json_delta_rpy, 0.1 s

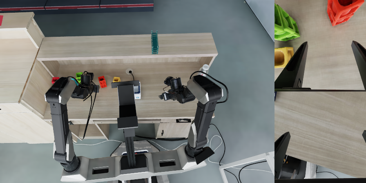R 326 -256 140, 54 18 -82, 22 -97 -6, 106. L 456 229 110, 63 -12 -76, -19 -98 0, 61. Camera -190 -30 1108, 50 -3 -87, -10 -99 -2

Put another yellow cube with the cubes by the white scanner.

{"left": {"position": {"x": 2.1, "y": -7.3, "z": 0.0}, "rotation": {"roll": 0.2, "pitch": 0.0, "yaw": 0.6}}}
